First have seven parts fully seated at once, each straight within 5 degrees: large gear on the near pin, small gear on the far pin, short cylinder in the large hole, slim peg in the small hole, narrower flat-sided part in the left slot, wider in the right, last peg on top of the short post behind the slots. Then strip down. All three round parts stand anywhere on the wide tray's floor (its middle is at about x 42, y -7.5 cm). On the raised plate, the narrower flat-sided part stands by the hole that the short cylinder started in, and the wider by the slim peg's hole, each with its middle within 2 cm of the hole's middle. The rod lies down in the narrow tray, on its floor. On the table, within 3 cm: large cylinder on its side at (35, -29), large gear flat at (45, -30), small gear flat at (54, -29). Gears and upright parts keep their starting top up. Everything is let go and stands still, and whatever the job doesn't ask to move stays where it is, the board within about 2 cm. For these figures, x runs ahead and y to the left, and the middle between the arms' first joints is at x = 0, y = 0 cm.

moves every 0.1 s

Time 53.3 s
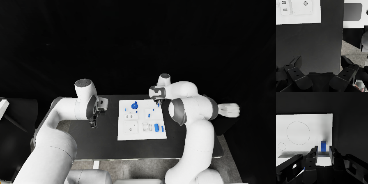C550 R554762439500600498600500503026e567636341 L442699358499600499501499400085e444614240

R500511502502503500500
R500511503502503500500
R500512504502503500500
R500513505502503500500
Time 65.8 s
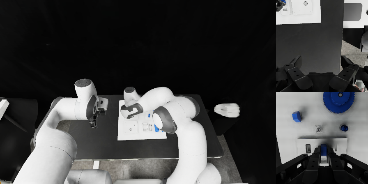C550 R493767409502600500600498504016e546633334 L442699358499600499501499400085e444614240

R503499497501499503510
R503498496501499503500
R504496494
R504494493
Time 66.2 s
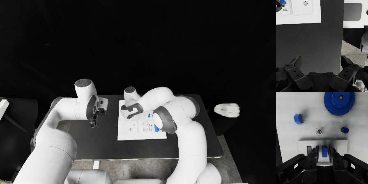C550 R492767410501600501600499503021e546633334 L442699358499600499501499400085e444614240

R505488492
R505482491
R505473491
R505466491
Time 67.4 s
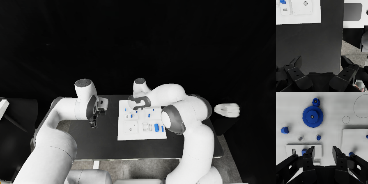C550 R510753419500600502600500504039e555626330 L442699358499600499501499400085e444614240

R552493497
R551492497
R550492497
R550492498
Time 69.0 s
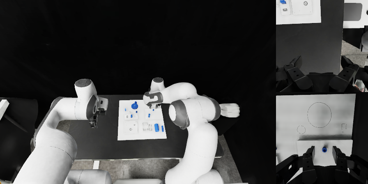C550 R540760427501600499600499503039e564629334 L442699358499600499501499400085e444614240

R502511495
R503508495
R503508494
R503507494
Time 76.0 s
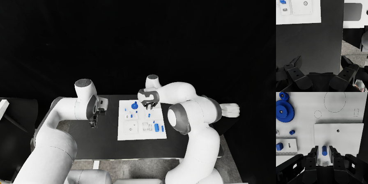C550 R530750417500600490600500502025e561624327 L442699358499600499501499400085e444614240

R517504484486518504500
R518505483484520504500
R518505482482522504500
R517505482482523505500
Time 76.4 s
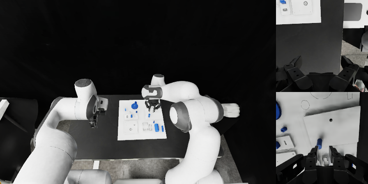C550 R535752412492597476599504484025e564625330 L442699358499600499501499400085e444614240

R517505483482523505500
R517505482482523504500
R517506482482523504500
R515507481482523504500
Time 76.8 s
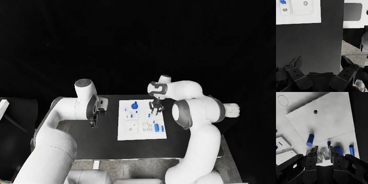C550 R540754407480591463592505462025e568628333 L442699358499600499501499400085e444614240

R510504486486517503500
R507507489489512502500
R502508492492509501500
R500509492493507500500
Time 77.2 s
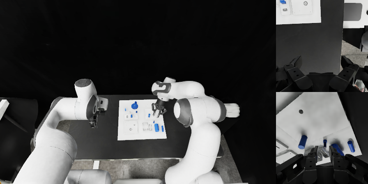C550 R543757404473586457587503452025e570630335 L442699358499600499501499400085e444614240

R500509492494506500500
R501507493495506499500
R501506494496505499500
R501506495497504499500
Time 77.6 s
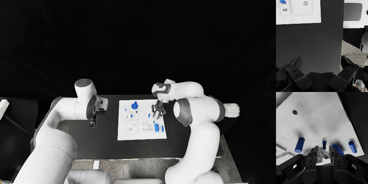C550 R543760402471585455586502449025e571632337 L442699358499600499501499400085e444614240

R500506496497503499500
R500505497498503499500
R500503498498503499500
R500501499499503499500
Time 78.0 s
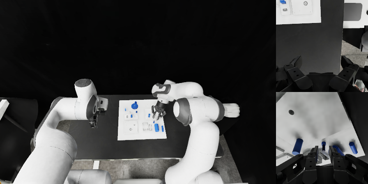C550 R543762401471584454586501449025e571632338 L442699358499600499501499400085e444614240

R501500500499503499500
R501499500499503499500
R501499500499503499500
R499502498499503498500
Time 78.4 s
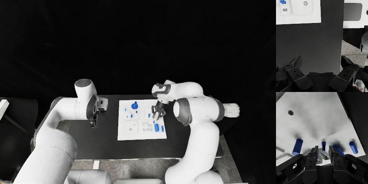C550 R543762401471584454585501448025e571633338 L442699358499600499501499400085e444614240

R498505495499502498500
R497506494
R496508493
R495510492
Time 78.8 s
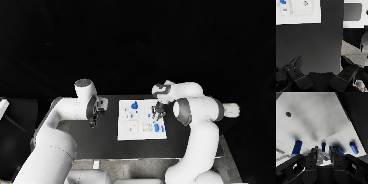C550 R543763401471584454584500446025e571633338 L442699358499600499501499400085e444614240

R495509492
R494508492
R494507492
R495505493
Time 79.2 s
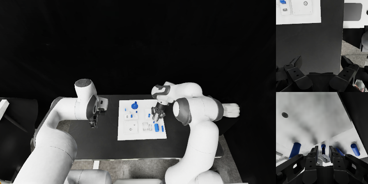C550 R542765400471584453584500446025e571634339 L442699358499600499501499400085e444614240

R495504493
R496503493
R496502494
R496502494
R496501495
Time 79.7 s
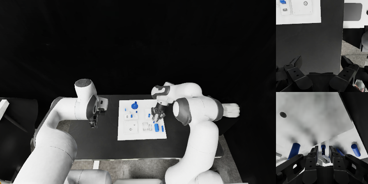C550 R542766399471584453584499446025e571634339 L442699358499600499501499400085e444614240

R496501495
R496501495
R498499496
R499498497
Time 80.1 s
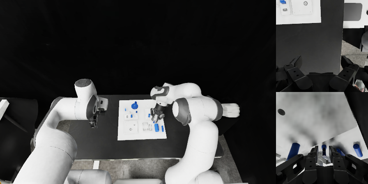C550 R541767398471584453584499446025e570634339 L442699358499600499501499400085e444614240

R501497499
R502496499
R502496500
R502496499
R501497499
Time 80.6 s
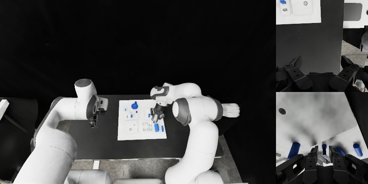C550 R541766398472584454584499446025e570633339 L442699358499600499501499400085e444614240

R501498499
hold
hold
hold
hold
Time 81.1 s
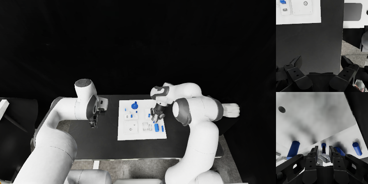C550 R541766398472584454584499446025e570633338 L442699358499600499501499400085e444614240

R501501500500500499475
R501501500500500499475
R501501500500500499477
R501501500500500500492
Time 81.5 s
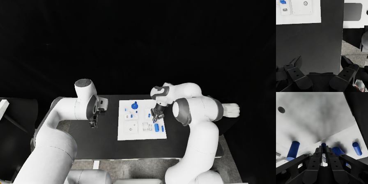C550 R541766398472584454584499446008e570633338 L442699358499600499501499400085e444614240

R501501500500500500493
R501501500500500500493
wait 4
R500497500
R500493500
R500483500
R500474500
R499464504502501496493
R498457507504503492493
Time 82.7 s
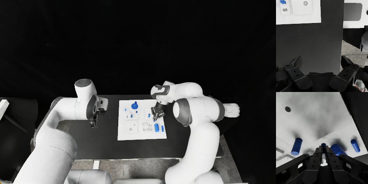C550 R541761400472585456583499445008e570630336 L442699358499600499501499400085e444614240

R497464512508505487493
R496474515510506482493
R497487518513506479493
R497496520514507478493
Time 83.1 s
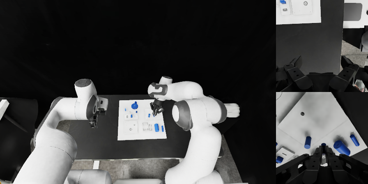C550 R540753406482593468578493438008e566625330 L442699358499600499501499400085e444614240

R498501521514507478493
R499502522514507478493
R500501523514507478493
R500500524514507478493
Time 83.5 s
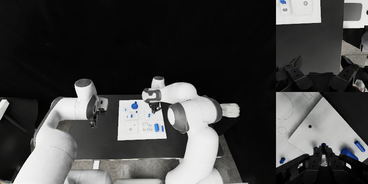C550 R539754413501599483570488430008e560624328 L442699358499600499501499400085e444614240

R499499524514508478493
R499499525514508479493
R498501526514508479493
R498502528514507479493
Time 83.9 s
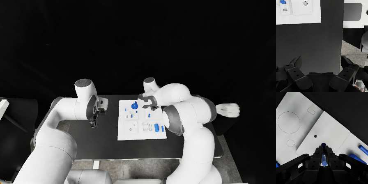C550 R538753418520598497560485421008e554624327 L442699358499600499501499400085e444614240

R498504531514507478493
R497506535514508478493
R497507538515508478493
R497507539514508477493
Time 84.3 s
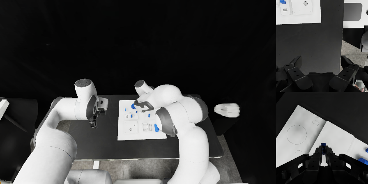C550 R537753424536593508552488415008e548626327 L442699358499600499501499400085e444614240

R498506538514508476493
R498505539514509476493
R498504540515509475493
R498503540515509475493
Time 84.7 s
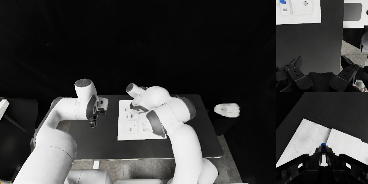C550 R536754432556581517540491409008e537634331 L442699358499600499501499400085e444614240

R498507540515509475493
R497511540516508474493
R498517534512506479493
R498520528509503484493
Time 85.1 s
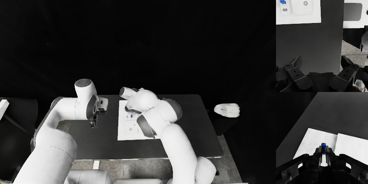C550 R535758438571567521531497405008e528645335 L442699358499600499501499400085e444614240

R499519522506501489493
R501513518505501492493
R501508515504501493493
R500504513503500493493
